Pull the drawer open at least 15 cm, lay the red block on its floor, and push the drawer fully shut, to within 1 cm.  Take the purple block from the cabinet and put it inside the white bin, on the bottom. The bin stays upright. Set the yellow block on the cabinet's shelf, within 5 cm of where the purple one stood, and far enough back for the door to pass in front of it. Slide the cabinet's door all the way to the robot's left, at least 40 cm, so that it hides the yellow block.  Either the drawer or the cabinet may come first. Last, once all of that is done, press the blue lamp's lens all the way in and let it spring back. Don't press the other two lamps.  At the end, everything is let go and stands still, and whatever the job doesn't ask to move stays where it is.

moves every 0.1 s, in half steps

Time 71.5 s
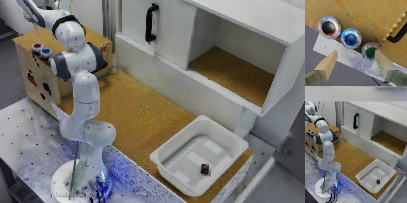C541 R375733634500600499598500479079e434703539

hold
hold
hold
hold
hold
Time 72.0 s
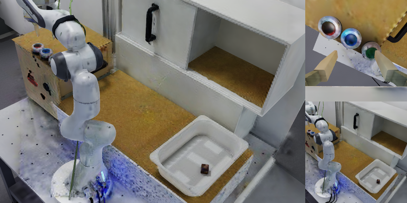C541 R375733634500600499598500479079e434703539

hold
hold
hold
hold
hold
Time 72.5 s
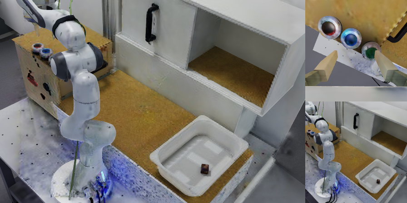C541 R375733634500600499598500479079e434703539

done
